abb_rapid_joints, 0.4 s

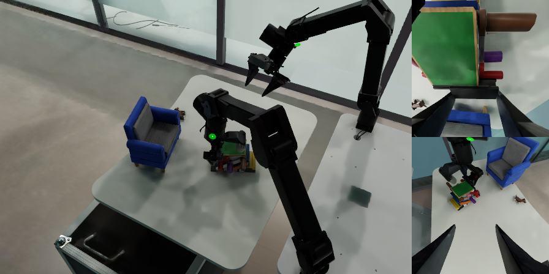R joints -1 98 66 -35 -47 -61, 373 -169 189, 25 73 -64, 95 -32 0, 74. L joints -29 134 110 -64 -1 127, 407 75 79, 3 0 -100, -40 92 -1, 71. Camera 58 757 1024, 32 -58 -75, -88 -48 0
T_ROB_R: MoveAbsJ [-1.3,98.3,66.3,-35.0,-47.1,-60.8], vmax, fine, tool0;
T_ROB_R: g_MoveTo 74.0;
T_ROB_L: MoveAbsJ [-29.1,133.8,109.9,-64.2,-1.2,127.4], vmax, fine, tool0;
T_ROB_L: g_MoveTo 71.0;

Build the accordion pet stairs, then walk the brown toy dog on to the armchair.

T_ROB_R: g_MoveTo 73.7;
T_ROB_L: MoveAbsJ [-29.9,136.0,114.2,-66.4,-1.4,126.5], vmax, fine, tool0;
T_ROB_L: g_MoveTo 69.2;
